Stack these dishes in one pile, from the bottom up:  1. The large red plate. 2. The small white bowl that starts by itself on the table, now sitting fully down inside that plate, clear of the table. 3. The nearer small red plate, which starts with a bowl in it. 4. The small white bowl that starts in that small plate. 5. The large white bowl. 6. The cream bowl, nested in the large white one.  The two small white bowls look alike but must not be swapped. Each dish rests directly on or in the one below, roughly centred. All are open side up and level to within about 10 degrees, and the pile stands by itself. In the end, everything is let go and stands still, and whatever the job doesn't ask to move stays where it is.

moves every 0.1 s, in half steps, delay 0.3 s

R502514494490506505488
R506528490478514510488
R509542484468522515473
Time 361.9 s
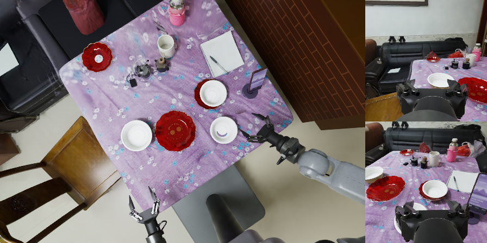C585 R568742274440558555567498575090e686656193 L455736203460528587591500541089e522719057

R511548481464526517479
R512554476462526517469
R513554479460526518478
R511554481462526520473
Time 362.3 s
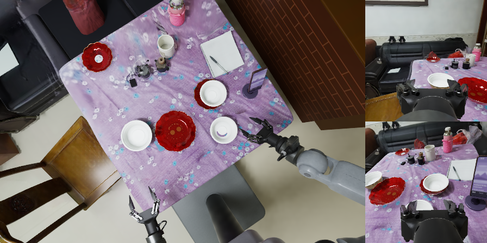C585 R569747272441562551574517565068e686657194 L455736203460528587591500541089e522719057

R511552481463526518483
R511554478462526517486
R511554478460526518494
R509544484468520515500
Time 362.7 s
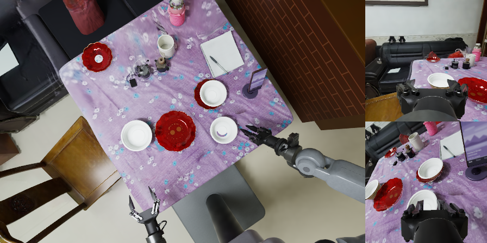C585 R571757267441568544580544540034e685658196 L455736203460528587591500541089e522719057

R511534491478516510500
R504516495490508505500
R501506498
hold
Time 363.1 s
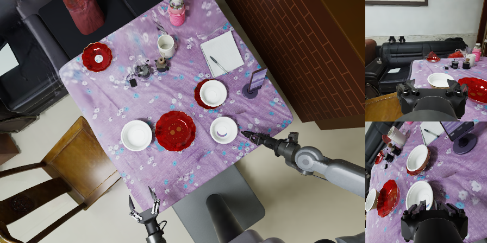C585 R573766264439571536578561513025e684658199 L455736203460528587591500541089e522719057

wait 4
R492512506
R481524513
R468536515
R460542518
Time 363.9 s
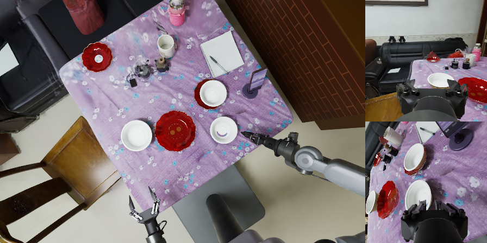C585 R573768264439571536578562509025e683658202 L455736203460528587591500541089e522719057

R465538512500494497500
R474532506498492496500
R486524498
R493518496
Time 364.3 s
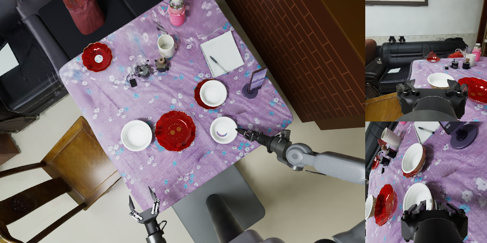C585 R567774268439570537577563508025e674654219 L455736203460528587591500541089e522719057

R497510497498500499475
R498504499500500500475
R499500502500500500486
R500500500500500500493
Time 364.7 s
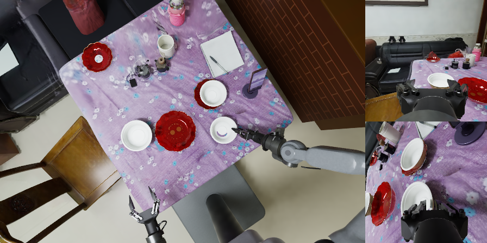C585 R564778269439571535578562509020e666651230 L455736203460528587591500541089e522719057

R500476500500500500493
R500454500500500500493
R479420506
R461400509502506504493
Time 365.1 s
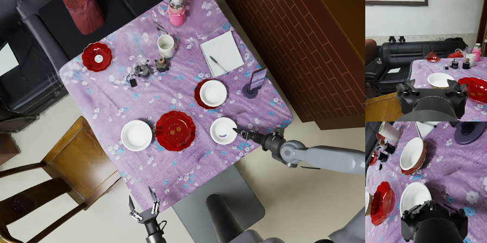C585 R564778268439571535578562510008e666651229 L455736203460528587591500541089e522719057

R448404511503506505493
R452426506503504505493
R472462502
R489484501
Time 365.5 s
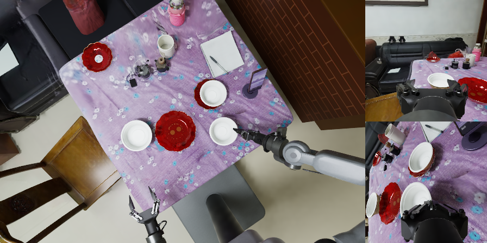C585 R561765268440572535579561508008e676656216 L455736203460528587591500541089e522719057

hold
hold
hold
hold
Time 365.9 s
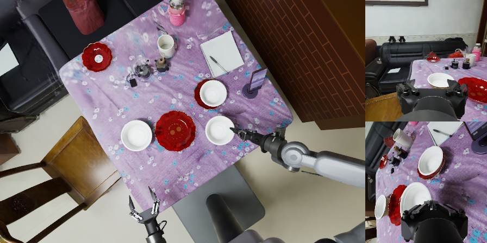C585 R556758268440571536578562508008e675655217 L455736203460528587591500541089e522719057

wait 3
R466500500498504499493
R433500498497508500493
R387502484497502497493
R368510478495502496493
R349506473497500497493
R352508475496504499493e354532583
R359514476496504499493e374554560
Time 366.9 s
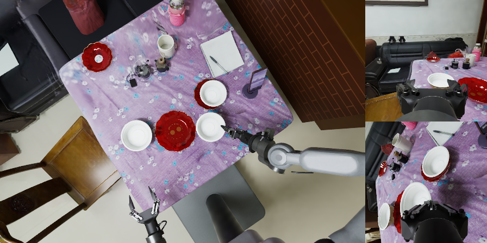C585 R542757271443571541578563498008e659647235 L455736203460528587591500541089e522719057

R369518480496506502493
R407536483497504500493
R439552485
R477572490e477574499
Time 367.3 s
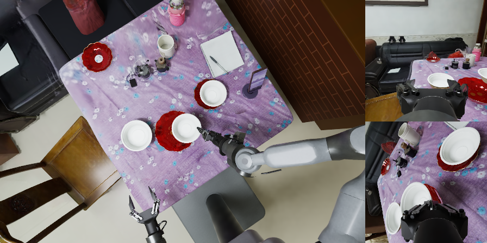C585 R514757269446572543578563493008e632651252 L455736203460528587591500541089e522719057

R492576493e497580492
R505574494
R505562494
R498536496e508544488
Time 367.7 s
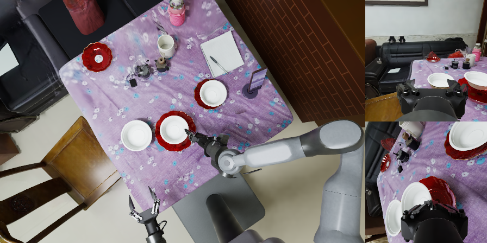C585 R503767267446572543577563492007e620662255 L455736203460528587591500541089e522719057

R498522496e517542486
R504514498497502500514
R506508500497502500511
R502502501500500500509
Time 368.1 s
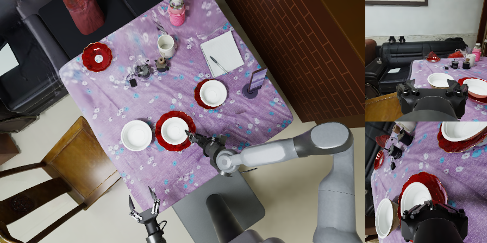C585 R503776267446573543578562492007e620671253 L455736203460528587591500541089e522719057

Re508514494
Re508516494
R503506500
R503506500
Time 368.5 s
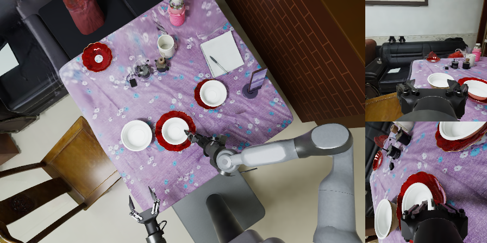C585 R503777267446573542577563491017e622674252 L455736203460528587591500541089e522719057

R502504501
hold
hold
hold
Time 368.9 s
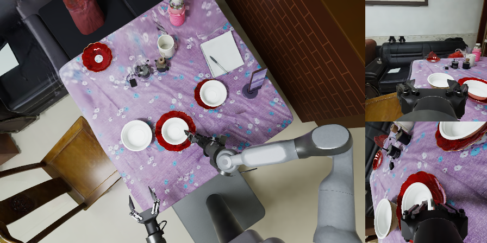C585 R503777267446573542578563491017e624675252 L455736203460528587591500541089e522719057

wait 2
R512484492
R526468483
R552450500499512502500e564494481
R575444523497522500500e583496471
R593454551496534502500
R601464569496540505500
R607480574495544503500
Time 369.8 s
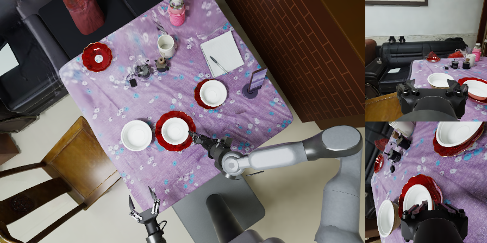C585 R510770266448573545577562487017e631674250 L455736203460528587591500541089e522719057

R611488577496544502500e572520451
R607500574497542503500e576564428
R616520571495544503500
R599532551493536502500
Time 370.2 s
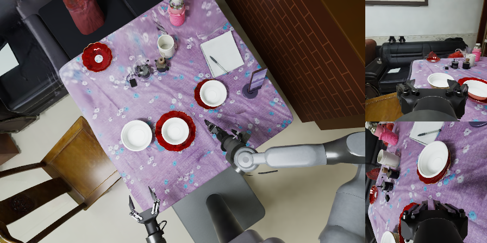C585 R530764281461574555569563464017e645673243 L455736203460528587591500541089e522719057

R571528535494526500500
R534518513497514500500
R510510501
R500506494
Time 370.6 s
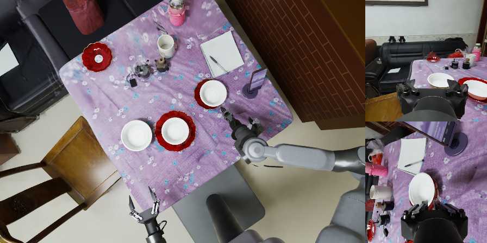C585 R549765295475574563555564447017e656684231 L455736203460528587591500541089e522719057

hold
hold
hold
R495514509
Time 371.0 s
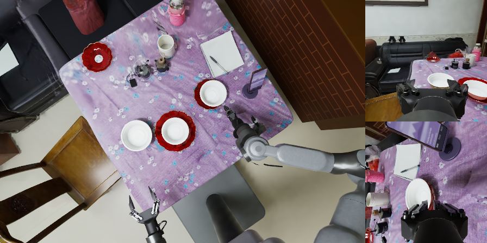C585 R552767296478574563553564444017e657688228 L455736203460528587591500541089e522719057

R491526519
R487536531
R483542538
R485538532e477544490
R489530522e481540486
R494522510
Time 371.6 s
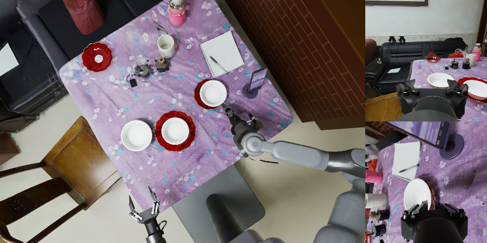C585 R551772301478574563553563444017e654692228 L455736203460528587591500541089e522719057

R496514507
R498504506500500500482
R497500503500500500482e499518486
R497496503500500500490e499520483
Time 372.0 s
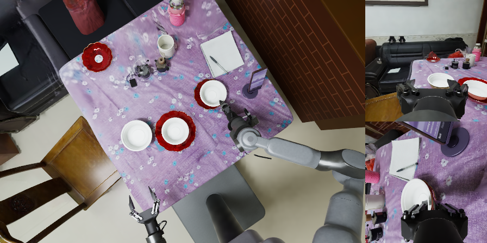C585 R549778305478575563553563444017e650698227 L455736203460528587591500541089e522719057

R500502497499500502493
R500486497499500502493
R500470500500500500493
R499440502e508490499
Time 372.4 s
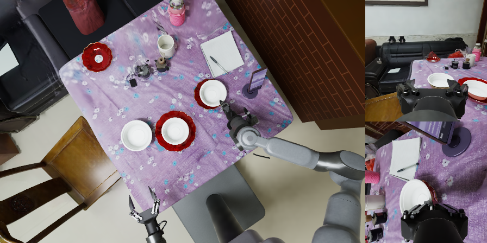C585 R549777305478575563553563444008e650700225 L455736203460528587591500541089e522719057

R499418504e511486502
R498418506
R499428504
R498454506
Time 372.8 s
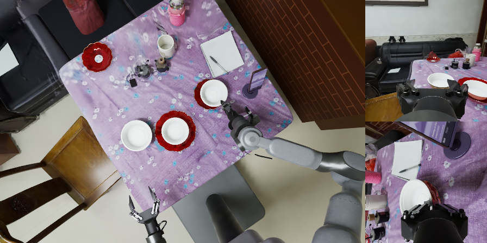C585 R549770304478576562553562443008e651699225 L455736203460528587591500541089e522719057

R498480506e503502497
Re501506496
hold
hold
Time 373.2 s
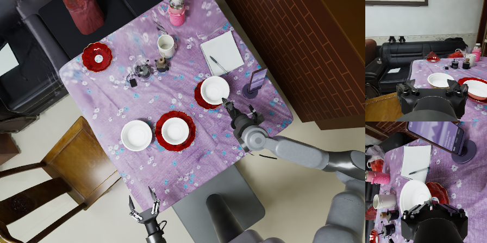C585 R549759305478575563553563444008e653696226 L455736203460528587591500541089e522719057

hold
R502504467499490502493
R505506436497478500493
R515510400497468497493
R521512378497462497493
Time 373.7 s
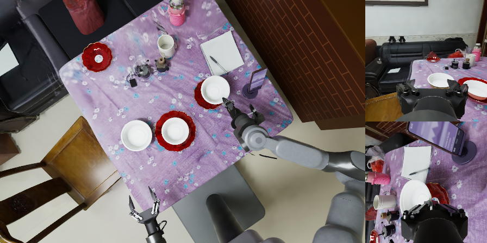C585 R548759304476575562553563444008e654695225 L455736203460528587591500541089e522719057

R526518366495458496493
R529518369495458493493
R526526393497466495493
R522536413495474496493
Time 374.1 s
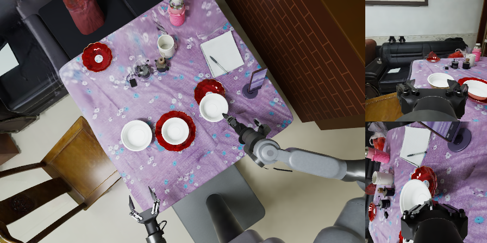C585 R548760283461576553565563457008e665685221 L455736203460528587591500541089e522719057

R519556445495486496493
R511564472498494496493
R505562488
R501552493
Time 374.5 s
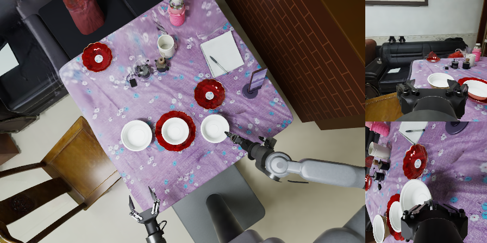C585 R551766263452577542574561472008e672671219 L455736203460528587591500541089e522719057

R500532497
R500520494
R500508497500500503514
R500504497500500500511
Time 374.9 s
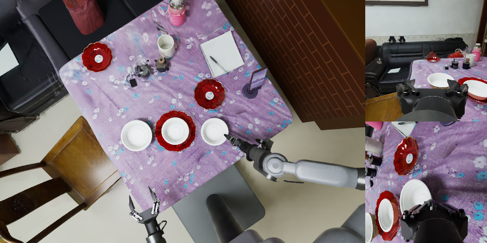C585 R552776261453578540575560473008e671676217 L455736203460528587591500541089e522719057

R504504498498500499508
hold
hold
hold
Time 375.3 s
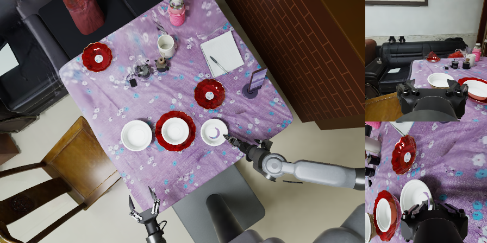C585 R552778260452578540575560472017e671678217 L455736203460528587591500541089e522719057

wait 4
R509486492
R519470484
R519452509502508501500
R515442537503516503500
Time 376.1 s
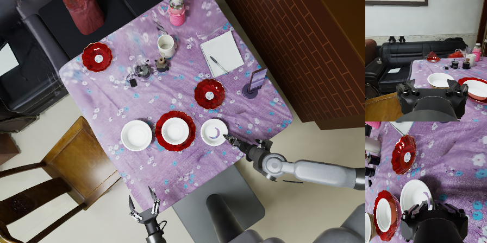C585 R553777260452578540575560472018e671676217 L455736203460528587591500541089e522719057

R499454578505526507500
R487472607505534507500
R479496619504538511500
R470510620504538514500
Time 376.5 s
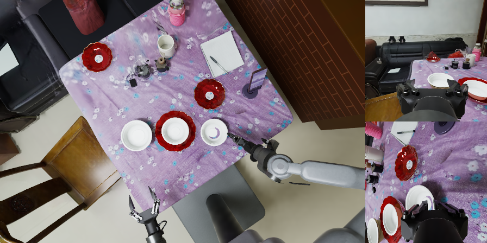C585 R556769264455577544571561466018e672671218 L455736203460528587591500541089e522719057

R478524592502530510500
R476522567502522507500
R487516531500510503500
R489504506
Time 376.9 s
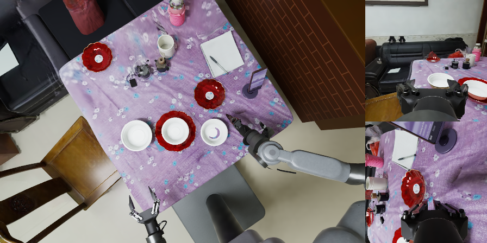C585 R555769288464574557557566451018e667685218 L455736203460528587591500541089e522719057

hold
hold
hold
R492512509
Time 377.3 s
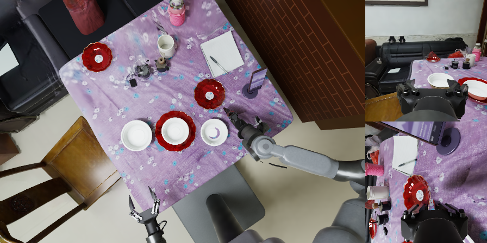C585 R553772294466573560552567448018e662693218 L455736203460528587591500541089e522719057

R486524519
R482538530
R477544536
R481536531
R483526522
R488516514e482526493
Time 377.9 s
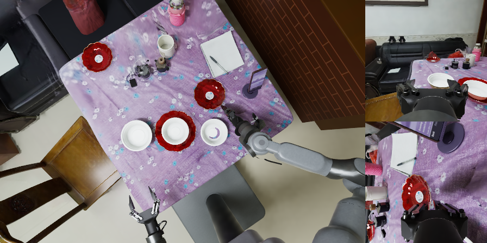C585 R550777299466573560553567448018e659697219 L455736203460528587591500541089e522719057

R492510509e487522491
R497506503499502502482
R502502501500502500482
R502500501500500500491
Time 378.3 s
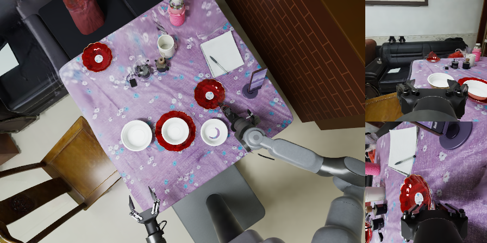C585 R547782303466573560552567448018e654703219 L455736203460528587591500541089e522719057

R500500500
R502480501
R502460501
R497424500
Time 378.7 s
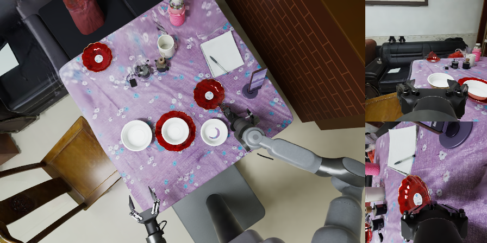C585 R547783303466573560552567448002e654703218 L455736203460528587591500541089e522719057

R493398499502498501498
R487402500502496501498
R490418499503496500498e510480506
R493454499e506494500
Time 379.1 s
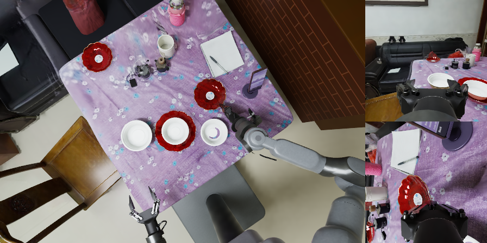C585 R547774301466574559553566447002e655701219 L455736203460528587591500541089e522719057

R496480502
hold
hold
hold
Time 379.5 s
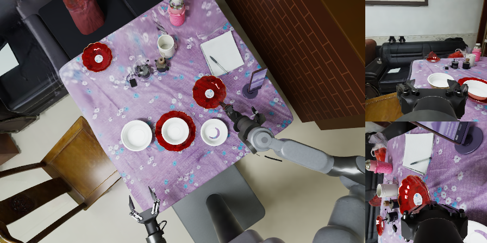C585 R545761301465573559553567449002e657697221 L455736203460528587591500541089e522719057

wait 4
R477500478500490500498
R454500455499480502498
R427502426497470500498
R409502413496464499498
R398500404496460499498
